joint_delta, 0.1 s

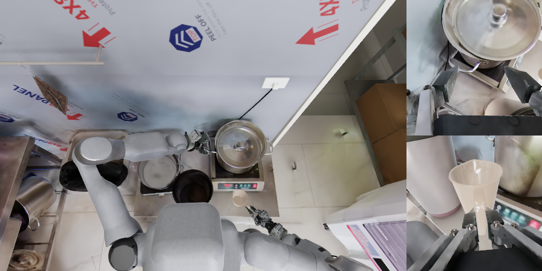R joints 45 -21 -151 100 32 43 -3, 190 -307 259, 67 58 -47, 67 -74 3, 15. L joints 129 68 -80 -102 -108 17 -4, 500 -82 451, 29 -54 -79, -88 -47 0, 70. Camera 33 -24 1594, 42 -2 -91, -2 -100 2

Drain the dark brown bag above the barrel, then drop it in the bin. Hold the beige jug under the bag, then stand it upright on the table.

R750297360341441473397485 L540580469569483499492501
